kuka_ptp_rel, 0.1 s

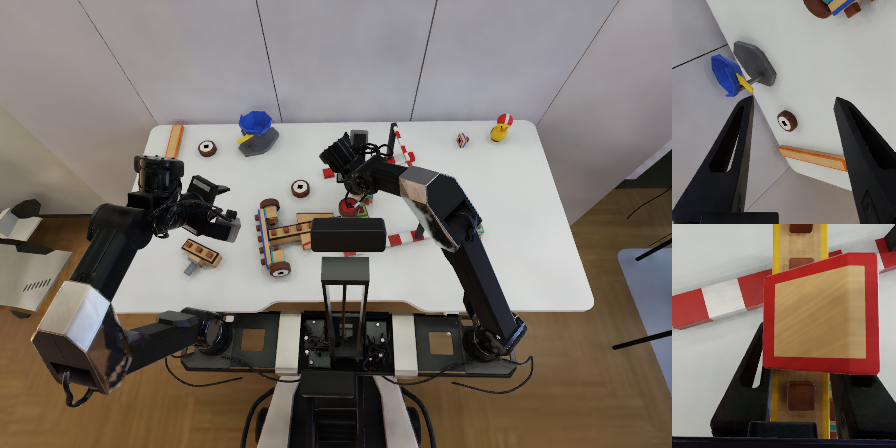R joints 46 131 -101 26 -32 38, 416 -28 71, 71 -5 -71, -5 -100 2, 31. L joints -9 68 -66 47 -11 107, 222 265 216, 62 -29 -73, -62 40 -68, 48. Camera -173 1 859, 47 3 -88, 3 -100 -2

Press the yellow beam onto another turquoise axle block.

R: PTP_REL {A1 -0.59, A2 -0.42, A3 1.23, A4 -1.30, A5 0.34, A6 -0.51}
R: GRIP(0.0)
L: GRIP(48.8)
